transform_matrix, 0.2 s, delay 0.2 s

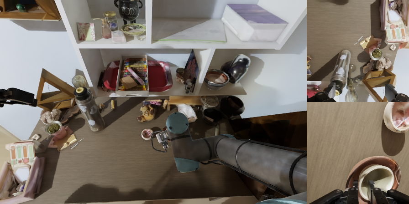R 437 -156 53, 31 -15 -94, 91 33 25, 21. L 374 369 423, 45 0 -89, 0 100 1, 87. Camera 81 -3 765, 64 -5 -76, -5 -100 3
right matrix: -0.275 0.910 0.309 0.437 0.930 0.333 -0.153 -0.156 -0.242 0.245 -0.939 0.053; gripper: 0.021
left matrix: -0.892 0.001 0.452 0.374 0.004 1.000 0.005 0.369 -0.452 0.006 -0.892 0.423; gripper: 0.087

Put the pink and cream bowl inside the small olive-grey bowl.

right matrix: -0.275 0.910 0.309 0.436 0.930 0.334 -0.155 -0.154 -0.245 0.245 -0.938 0.067; gripper: 0.020
left gripper: 0.088
